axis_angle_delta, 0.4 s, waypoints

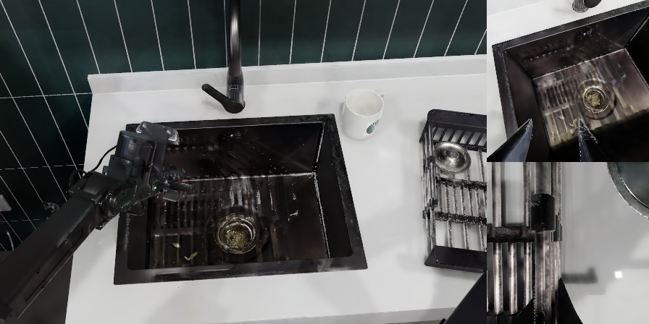R 310 -585 33, 40 -8 -91, -23 -97 -2, 8. L 367 145 139, 65 -24 -72, -35 -94 0, 44. Camera -219 34 981, 58 -4 -81, -7 -100 0

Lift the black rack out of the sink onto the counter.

right position: 0.3 0.6 0.2; rotation: 0.85 -0.38 0.36 1.8; gripper: 0.0
left position: 0.0 -0.1 0.0; rotation: -0.28 -0.83 -0.48 0.2; gripper: 4.5
